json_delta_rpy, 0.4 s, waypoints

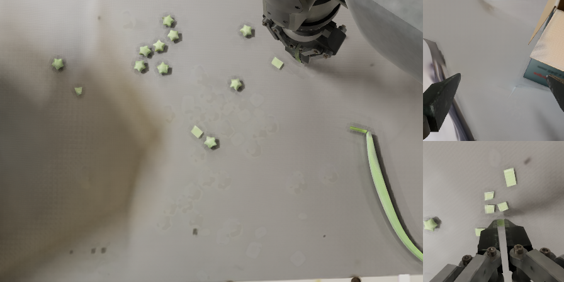R 440 -236 22, 0 -1 -100, -50 -87 1, 9. L 289 580 254, 71 -39 -59, -47 -88 1, 88. Camera 146 -197 857, 21 8 -97, 3 -100 -8

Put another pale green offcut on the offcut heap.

{"right": {"position": {"x": -0.2, "y": -1.4, "z": -8.3}, "rotation": {"roll": 0.4, "pitch": 0.0, "yaw": -0.1}, "grip": 0.27}}
